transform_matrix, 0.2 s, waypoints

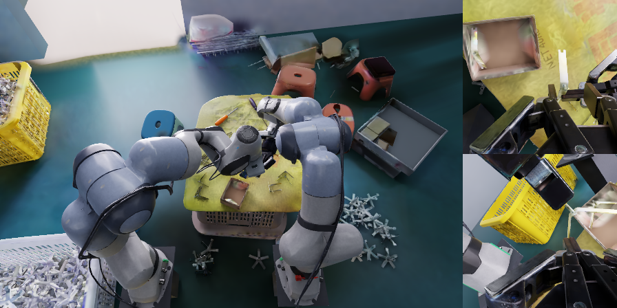R 358 -155 120, -87 41 -27, 48 58 -66, 2. L 354 -120 175, 17 -10 -98, 85 -49 19, 37. Camera -190 -26 1188, 52 -1 -85, -2 -100 0
right matrix: 0.117 0.475 -0.872 0.358 0.704 0.579 0.411 -0.155 0.700 -0.662 -0.267 0.120; gripper: 0.002
left matrix: 0.500 0.850 0.167 0.354 0.866 -0.490 -0.098 -0.120 -0.001 0.194 -0.981 0.175; gripper: 0.037

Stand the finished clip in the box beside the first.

right matrix: 0.117 0.485 -0.866 0.358 0.709 0.570 0.415 -0.155 0.696 -0.663 -0.277 0.120; gripper: 0.000
left matrix: 0.497 0.852 0.163 0.358 0.868 -0.488 -0.094 -0.123 -0.001 0.188 -0.982 0.165; gripper: 0.036
